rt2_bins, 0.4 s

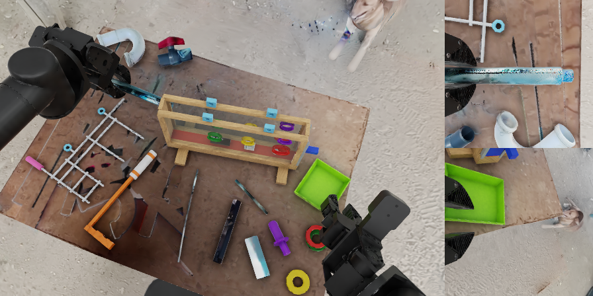R 436 -156 51, 67 5 -74, -16 -96 -21, 31. L 526 427 58, 28 -2 -96, 96 -4 28, 22. Camera 151 5 845, 37 15 -92, 37 -93 0

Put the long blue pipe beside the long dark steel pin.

0 139 126 127 129 132 116 178 88 126 132 127 127 69 255
